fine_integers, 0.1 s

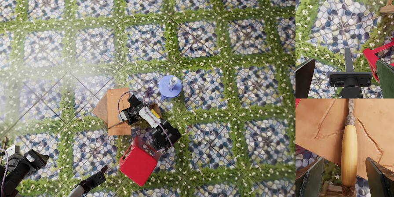R 264 -134 419, -4 79 -61, 100 1 -4, 60. L 273 350 686, 46 -1 -89, 1 -100 2, 87. Camera 165 -240 1483, 15 -8 -99, -49 -87 0
26439,-13387,41852,-16695,-16624,-7743,6011,27299,34978,68559,30375,145,7356,8700

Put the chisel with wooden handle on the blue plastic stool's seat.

26944,-13495,41018,-16706,-16715,-8086,6060,27288,34971,68566,30372,144,7355,8700
